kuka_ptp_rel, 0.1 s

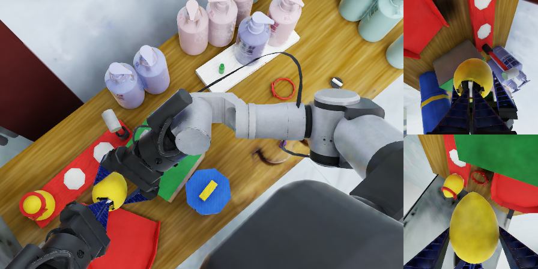R joints -35 -23 43 -85 -70 44 6, 361 105 185, 19 75 -63, -87 -17 -47, 76. L joints -7 18 4 -118 49 90 1, 344 129 215, 31 -50 -81, 89 -14 43, 6. Camera 173 -1 1135, 15 -14 -98, -68 -73 0

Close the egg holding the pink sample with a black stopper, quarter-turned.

R: PTP_REL {A1 0.02, A2 -0.02, A3 -0.03, A4 0.03, A5 0.15, A6 -0.06, A7 0.12}
R: GRIP(60.7)
L: PTP_REL {A1 0.02, A2 -0.32, A3 0.85, A4 0.95, A5 1.20, A6 0.02, A7 -2.67}
L: GRIP(0.0)
